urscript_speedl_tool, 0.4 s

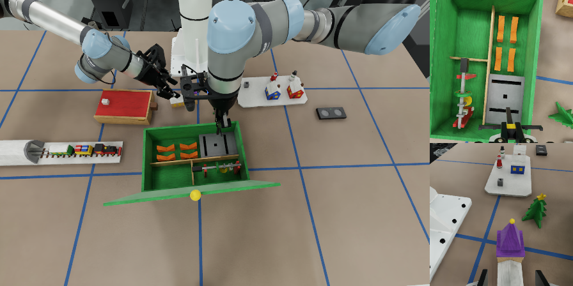R -126 614 518, 62 77 15, 24 0 -97, 66. L 37 501 303, 0 100 1, -20 -1 98, 14. Camera 707, 4 91 42, 100 -5 0

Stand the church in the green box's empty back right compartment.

speedl(in_tool([0.000, 0.000, 0.000, 0.00, 0.00, 0.00]), a=5) # right
rq_move(63) # right
speedl(in_tool([0.006, -0.009, 0.047, 0.00, 0.01, 0.10]), a=5) # left
rq_move(255) # left
